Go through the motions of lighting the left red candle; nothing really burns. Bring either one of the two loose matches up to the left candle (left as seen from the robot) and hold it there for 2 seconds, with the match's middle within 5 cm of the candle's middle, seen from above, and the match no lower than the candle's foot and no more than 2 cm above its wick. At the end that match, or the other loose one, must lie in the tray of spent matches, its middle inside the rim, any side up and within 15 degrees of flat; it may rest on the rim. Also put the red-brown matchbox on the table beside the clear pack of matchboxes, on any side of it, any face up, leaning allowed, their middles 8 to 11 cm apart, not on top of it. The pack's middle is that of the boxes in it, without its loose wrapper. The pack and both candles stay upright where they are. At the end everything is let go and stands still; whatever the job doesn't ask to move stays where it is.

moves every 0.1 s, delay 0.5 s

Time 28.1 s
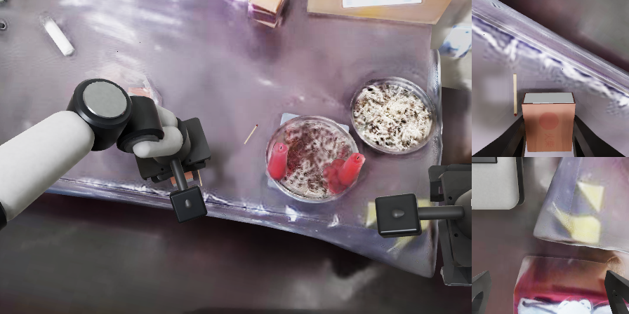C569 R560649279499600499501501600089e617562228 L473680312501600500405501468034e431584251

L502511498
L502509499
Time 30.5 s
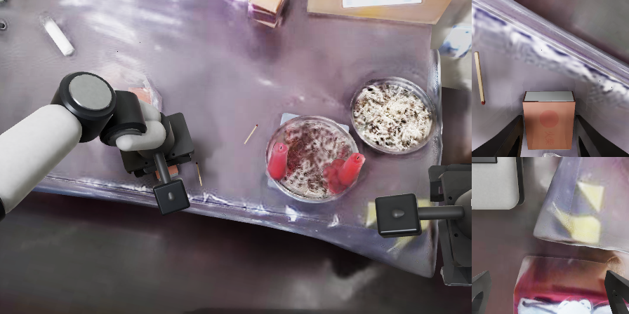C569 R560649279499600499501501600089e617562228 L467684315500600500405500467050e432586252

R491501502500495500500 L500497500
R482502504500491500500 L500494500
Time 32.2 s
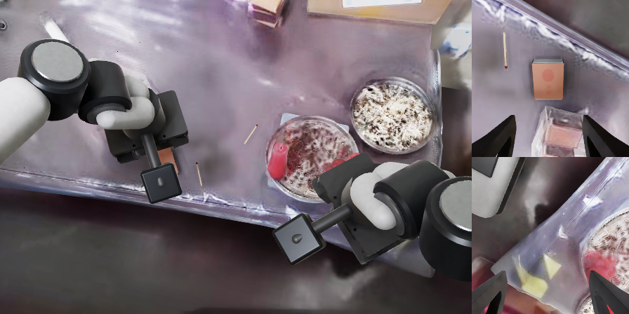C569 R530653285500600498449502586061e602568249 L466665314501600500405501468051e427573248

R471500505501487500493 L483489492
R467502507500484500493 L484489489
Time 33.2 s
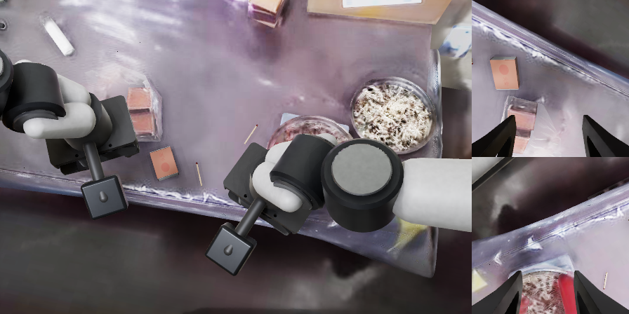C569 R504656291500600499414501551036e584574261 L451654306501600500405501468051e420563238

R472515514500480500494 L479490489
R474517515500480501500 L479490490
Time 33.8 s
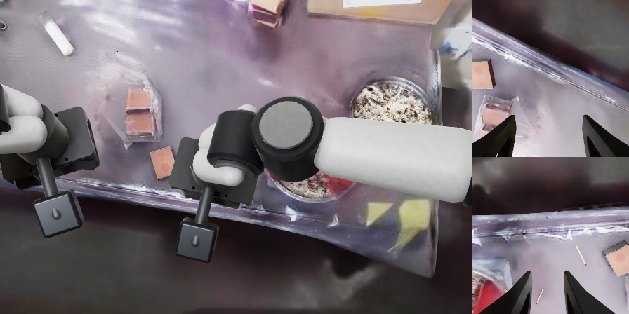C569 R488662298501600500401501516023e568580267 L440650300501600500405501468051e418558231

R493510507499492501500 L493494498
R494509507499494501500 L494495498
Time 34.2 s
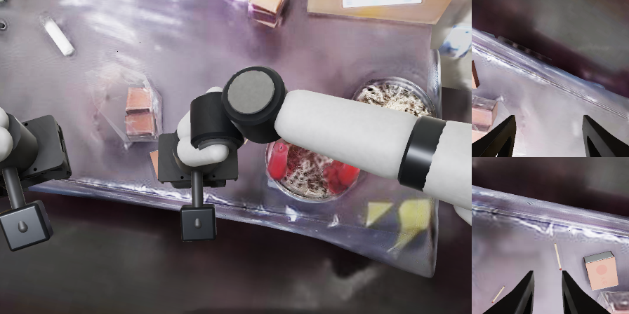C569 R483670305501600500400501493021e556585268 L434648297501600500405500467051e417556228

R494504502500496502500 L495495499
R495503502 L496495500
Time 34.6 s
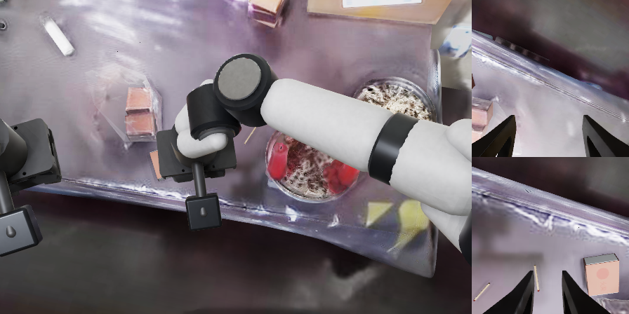C569 R483674308501600500401501484021e549586268 L432647295501600499405500468051e416555227

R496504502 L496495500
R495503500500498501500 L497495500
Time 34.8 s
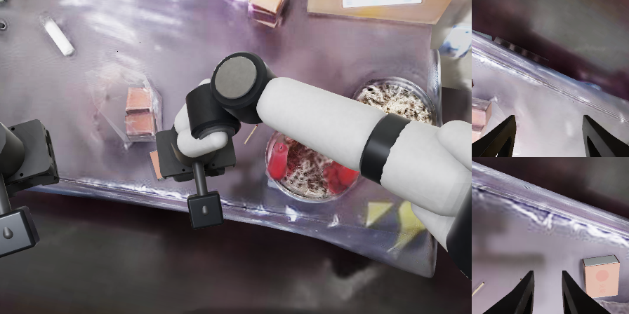C569 R482675309500600500402500481021e547587268 L431647295501600499405500468051e416555226

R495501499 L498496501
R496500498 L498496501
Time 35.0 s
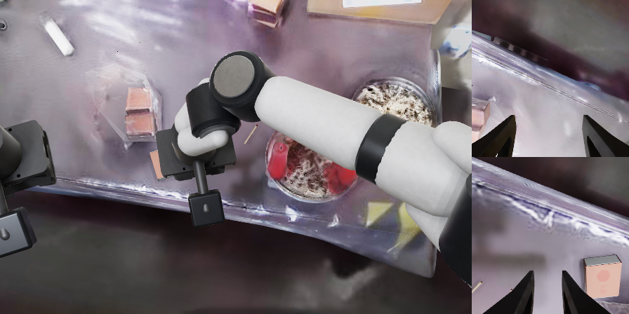C569 R482675310500600500402500480021e546587268 L431647295501600499405500468051e416555226

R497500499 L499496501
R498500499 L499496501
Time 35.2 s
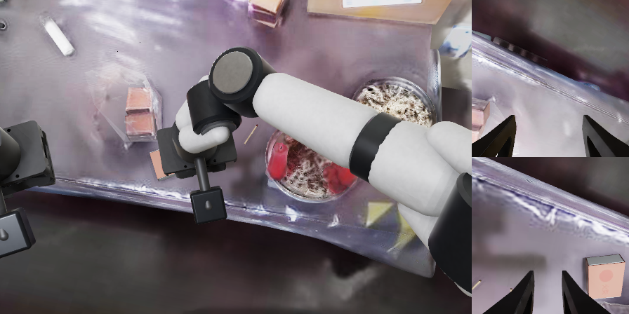C569 R482676311501600500402501479021e544587267 L430647295501600499405500468051e416555226

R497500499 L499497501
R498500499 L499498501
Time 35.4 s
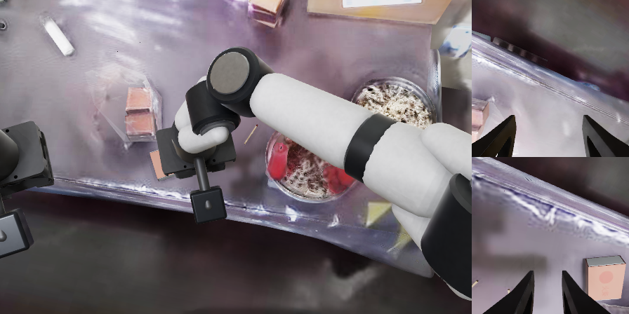C569 R482677311500600500403500478021e543587267 L430647294500600499405500467051e416555226

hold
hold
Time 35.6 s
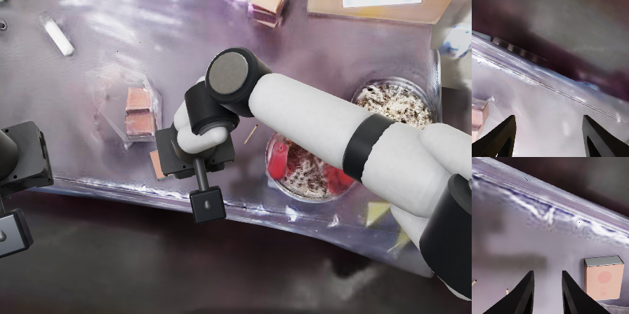C569 R482677311500600500403500478021e543587267 L430647294500600499405500468051e416554226

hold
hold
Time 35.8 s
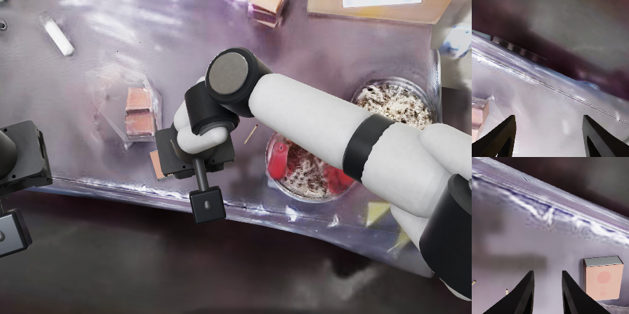C569 R482677311500600500403500478021e543587267 L430646295500600500405500468051e416554225

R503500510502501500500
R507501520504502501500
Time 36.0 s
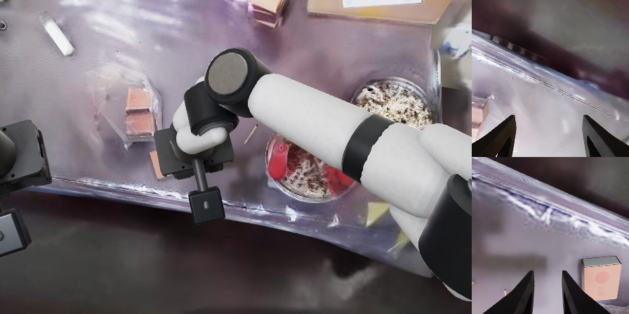C569 R481677311500600500403500477021e543587267 L430646295500600500405500467051e416554225

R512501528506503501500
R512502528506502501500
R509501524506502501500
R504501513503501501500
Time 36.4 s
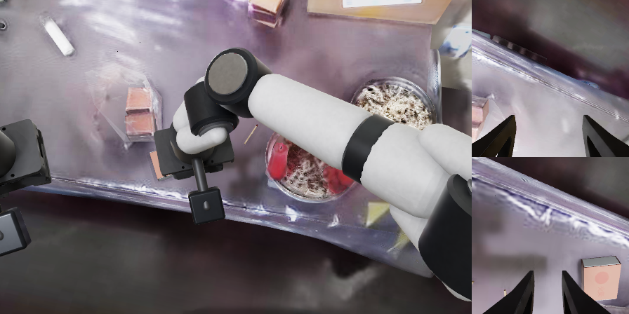C569 R481677312499600501403499478021e543587267 L430646295500600500405500467051e416554225

R503501511503501501500
R505500513503502500500
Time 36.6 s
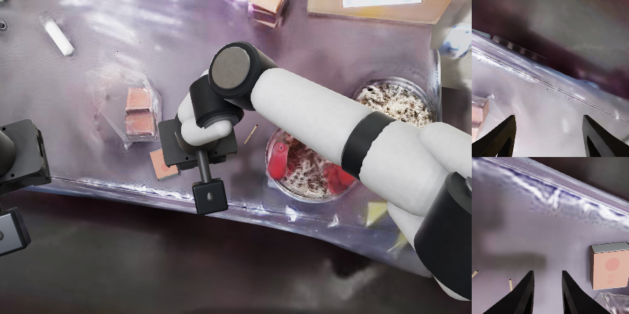C569 R484677318498600505402499480021e542586267 L430646295500600500405500467051e416554225

R505501512502502500500
R504501509502501500500
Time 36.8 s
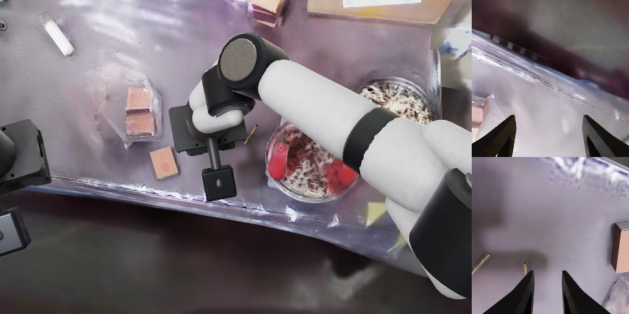C569 R487677323498600509402500481021e541586268 L430646295500600500405500467051e416554225

R501501505
R501501505502500500500
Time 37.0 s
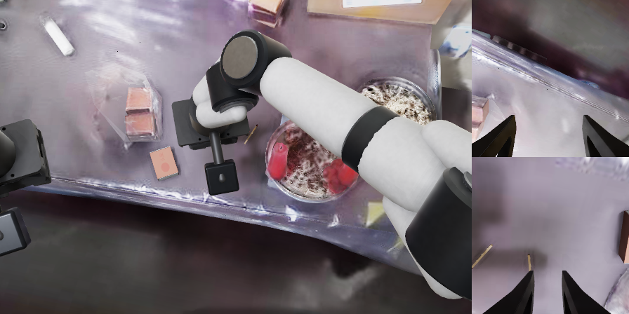C569 R487677325497599511402499481021e540586268 L430646295500600500405500467051e416554225

R501501504
R501500505501501501500
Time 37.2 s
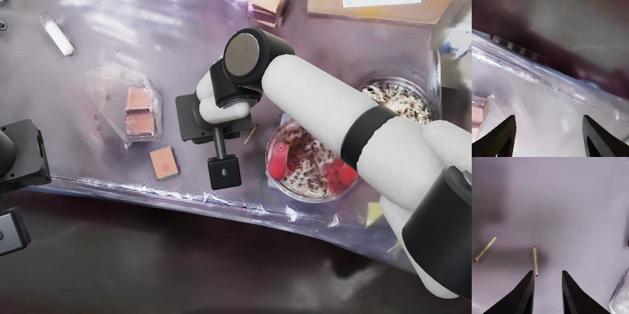C569 R488677328498599514401500483021e539586268 L430646295500600500405500467051e416554225

R503499507
R502501504501501500500
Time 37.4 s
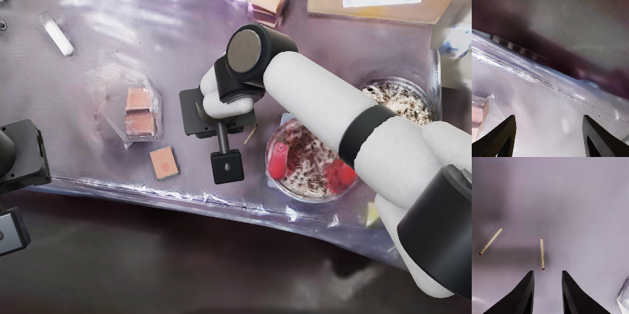C569 R488677330497599514401500483021e538586268 L430646295500600500405500467051e416554225

R501501502
hold
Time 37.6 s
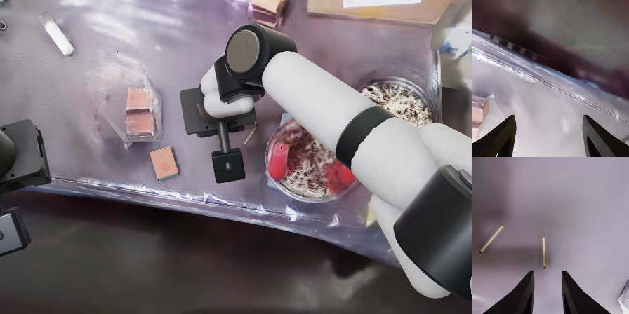C569 R488678329497599515402500483021e538586268 L430646295500600500405500467051e416554225

hold
hold
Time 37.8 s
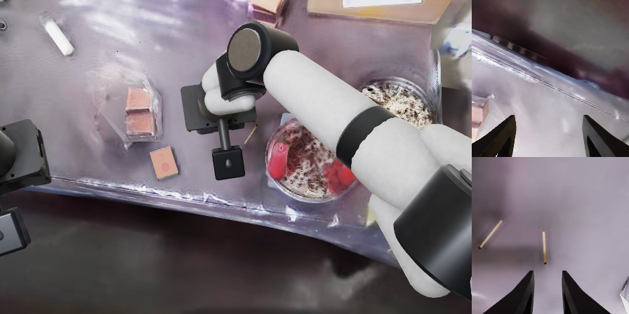C569 R489677332497599516401499484021e538586268 L430646295500600500405500467051e416554225

hold
R500502500
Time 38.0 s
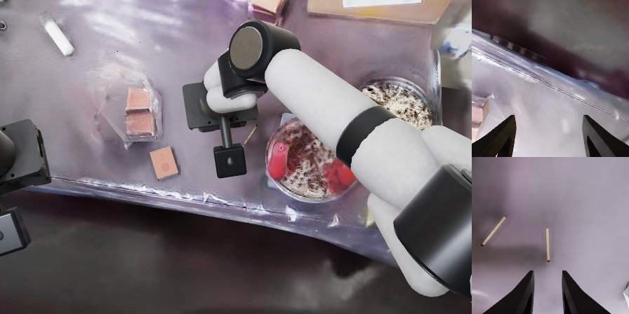C569 R490677332497599517401500483021e538586268 L430646295500600500405500467051e416554225

R500504500
R501506500500499500500
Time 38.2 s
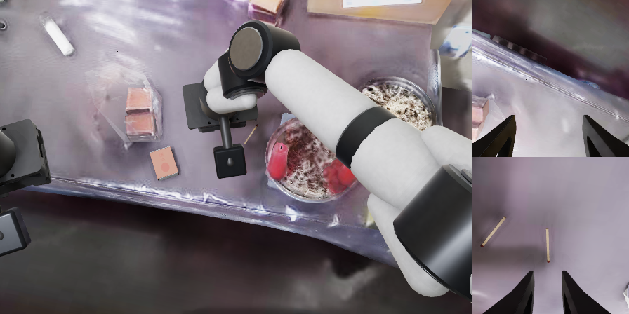C569 R489677332497599517401500484021e538586268 L430646295500600500405500467051e416554225

R500505500
R499504499
R497504498
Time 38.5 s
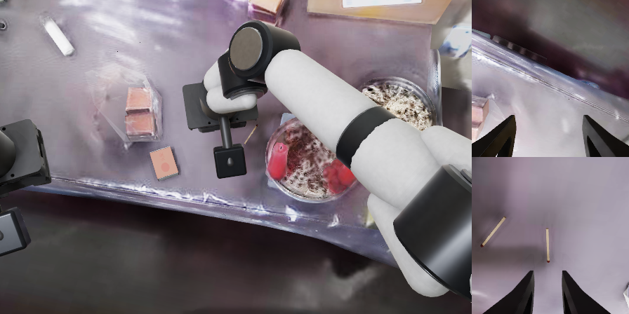C569 R489677332497599516401500484021e538587268 L430646295500600500405500467051e416554225

R497504499
R498503499500498500500
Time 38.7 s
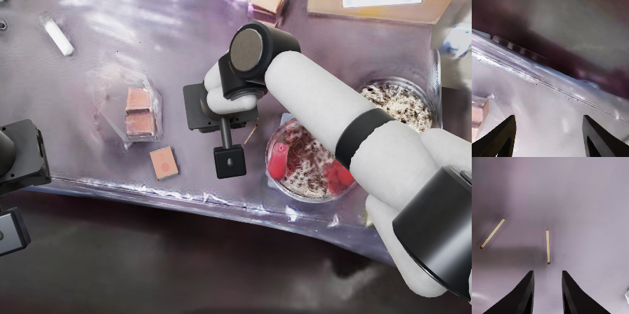C569 R490678332497599517401500484021e538587268 L430646295500600500405500468051e416554225

R498504499
R497504499
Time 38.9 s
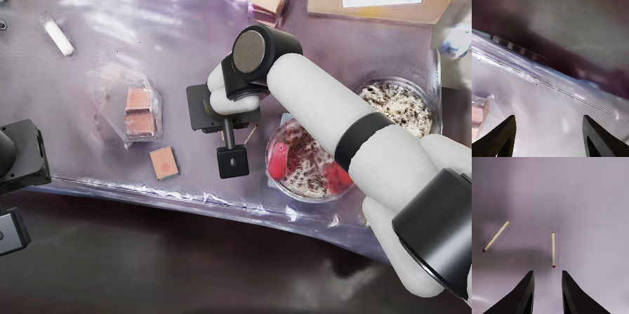C569 R490680332497599517401500484021e538589268 L430646295500600500405500468051e416554225

R498505499
R498503499
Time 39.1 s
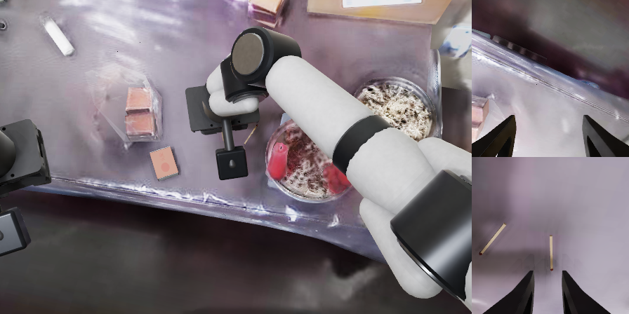C569 R490681332497599517401500484021e538590268 L430646295500600500405500468051e416554225

R498503500
R498503500
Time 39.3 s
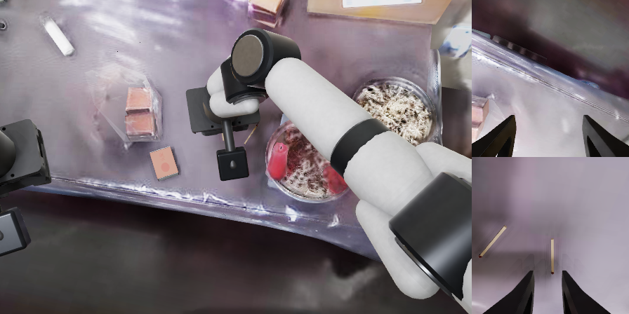C569 R490681332497599517401500483021e538591267 L430646295500600500405500468051e416554225

R498505499
R498504498
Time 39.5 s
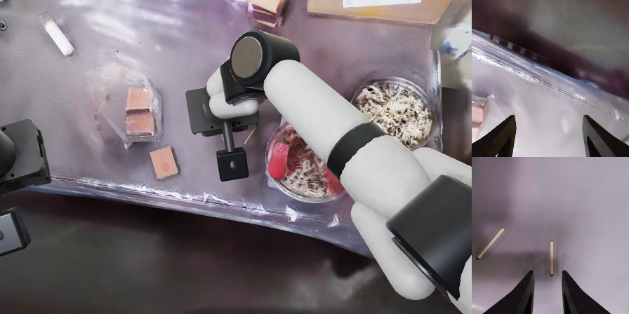C569 R490683332497599517401500483021e538593267 L430646295500600500405500468051e416554225

R498503499
R498502500
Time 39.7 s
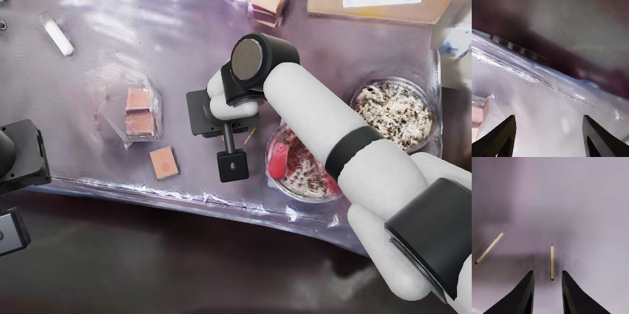C569 R490683332497599517401500483021e538594267 L430646295500600500405500468051e416554225

R499502500
R499503499
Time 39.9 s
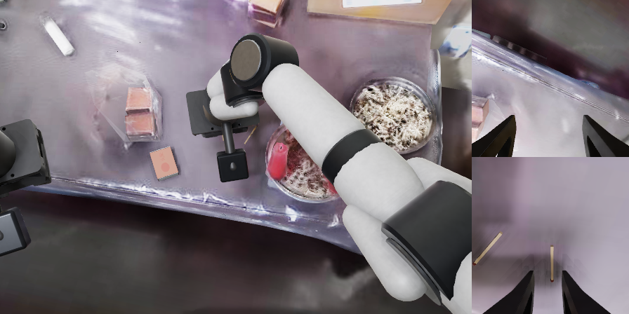C569 R490684332497599517401500483021e538595267 L430646295500600500405500468051e416554225

R499503500
R500500500
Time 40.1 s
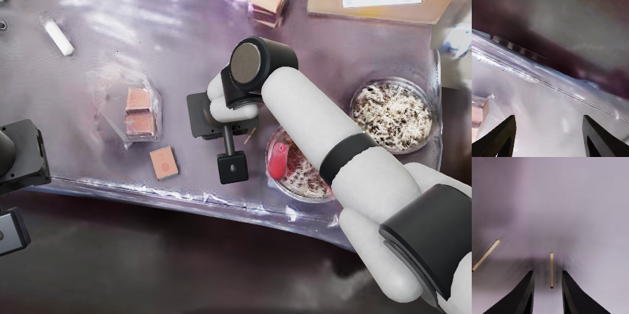C569 R490685332497599517401500483021e537596266 L430646295500600500405500468051e416554225

R500500500
hold
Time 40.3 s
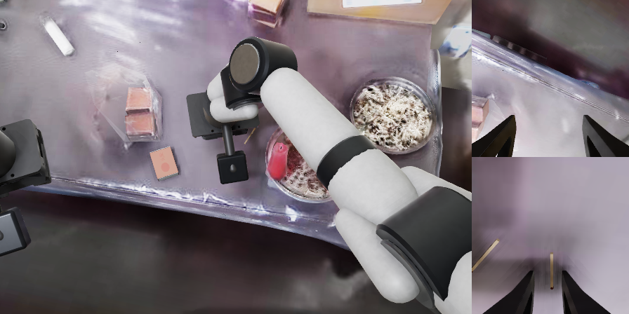C569 R490686332497599517401500483021e537597266 L430646295500600500405500468051e416554225

hold
R500501501501500499479
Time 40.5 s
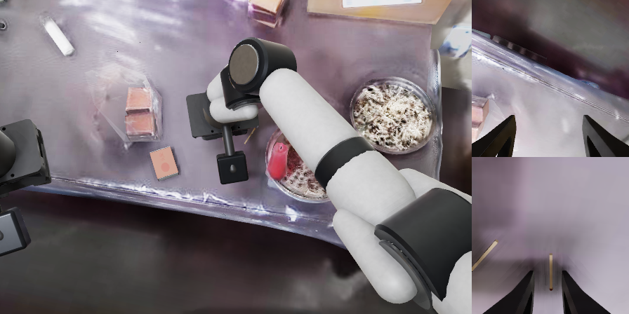C569 R490686332497599517402500482021e537597266 L430646295500600500405500468051e416554225

R500501501501500499479
R500502499500500500492
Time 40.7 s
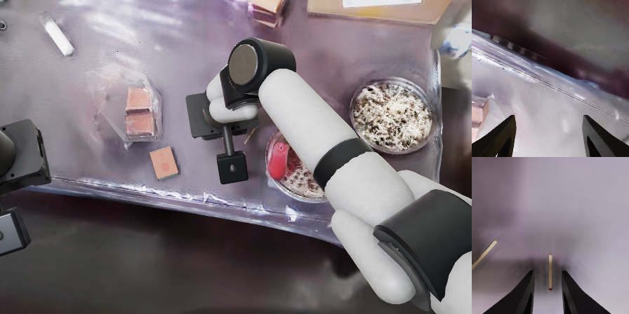C569 R490686332497599517402500482021e537598266 L430646295500600500405500468051e416554225

R501499500
hold
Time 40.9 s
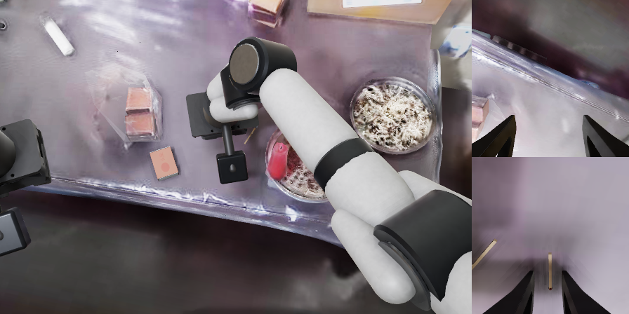C569 R490686332497599517402500483021e537598266 L430646295500600500405500468051e416554225

R503499501
R506500503
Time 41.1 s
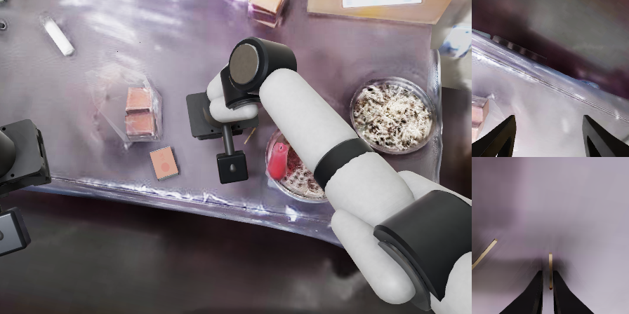C569 R490686333497598517402500483000e537598266 L430646295500600500405500468051e416554225

R506500503
R505500503
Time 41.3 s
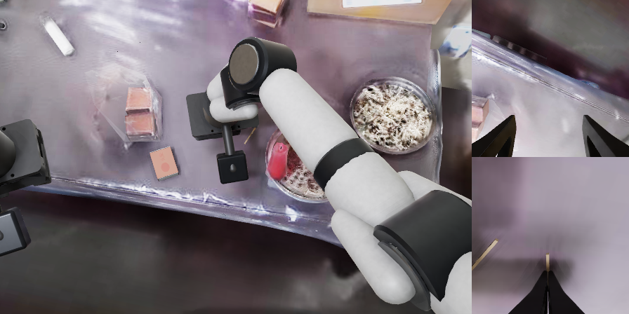C569 R489685332496598517402500482000e537598266 L430646295500600500405500468051e416554225

R505500502
R504499502
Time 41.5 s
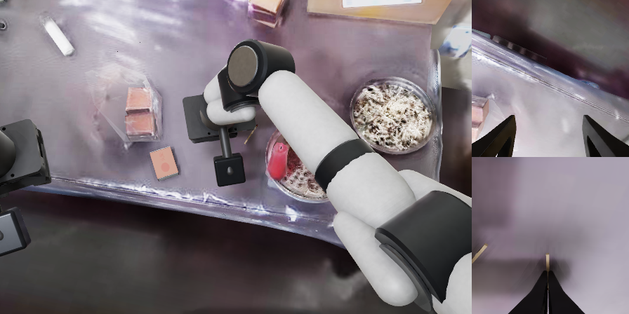C569 R488686331495599516402498482001e537598266 L430646295500600500405500468051e416554225

R504500502
R503500502
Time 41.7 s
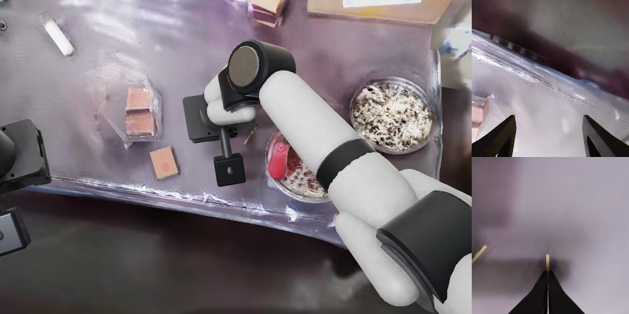C569 R488686331495599516402498482001e538598266 L430646295500600500405500468051e416554225

R501500501
hold
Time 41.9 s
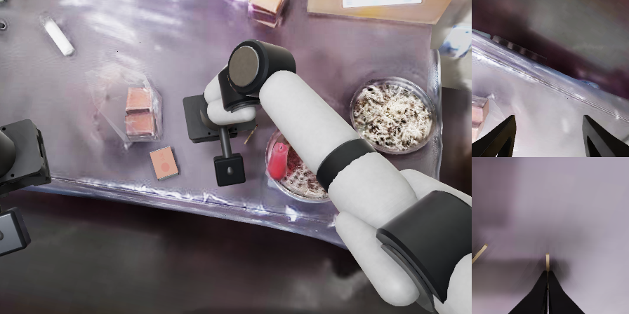C569 R489686331496599516402499482001e538598266 L430646295500600500405500468051e416554225

R498499499
R498500499
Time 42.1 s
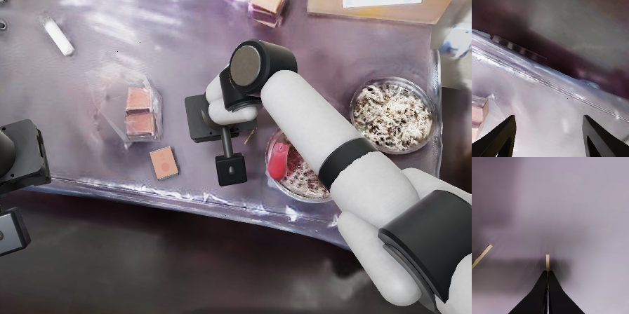C569 R489686332496599516402499482001e538598266 L430646295500600500405500468051e416554225

hold
hold
